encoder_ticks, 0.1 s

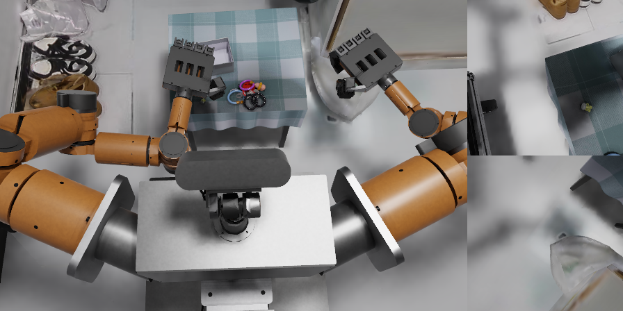R joints 97 -41 41 102 -79 -42 -63, 450 -348 124, 8 8 -99, -99 8 -7, 34, tips -96 -77 146, -93 -111 149, -68 -126 147, -37 -90 43, -19 -109 35. L joints -128 -95 -17 77 -124 85 -79, 453 77 133, 12 -1 -99, 90 42 11, 47, tips -95 75 148, -101 122 152, -76 140 150, -37 90 43, -19 109 34. Camera -219 0 1279, 34 -1 -94, -4 -100 -1
3156,1578,2512,3206,1152,1571,1327,34,-96,-77,146,-93,-111,149,-68,-126,147,-37,-90,43,-19,-109,35,597,969,1854,2920,637,3018,1146,47,-95,75,148,-101,122,152,-76,140,150,-37,90,43,-19,109,34

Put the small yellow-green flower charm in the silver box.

3156,1578,2512,3206,1152,1571,1327,32,-96,-77,146,-94,-112,149,-68,-127,147,-37,-90,43,-19,-109,36,607,963,1858,2885,650,3010,1117,46,-95,75,148,-101,122,151,-77,140,150,-37,91,43,-19,109,34
